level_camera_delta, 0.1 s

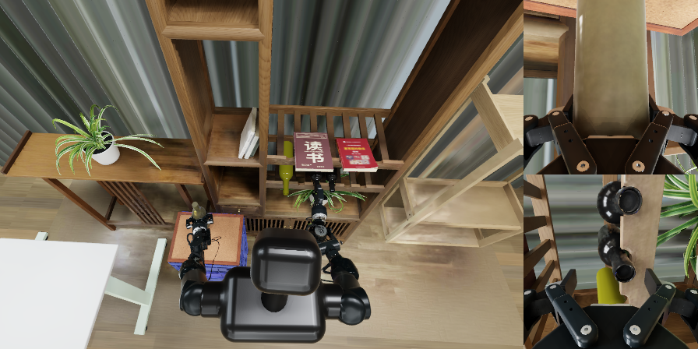R 294 1256 678, 7 12 99, -2 99 -12, 87. L -338 1412 612, -20 50 84, -97 -1 -23, 75. Camera 897, 0 85 52, 100 0 0

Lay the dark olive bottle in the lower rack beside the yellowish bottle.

R500503469499500499501 L500500500500500500460
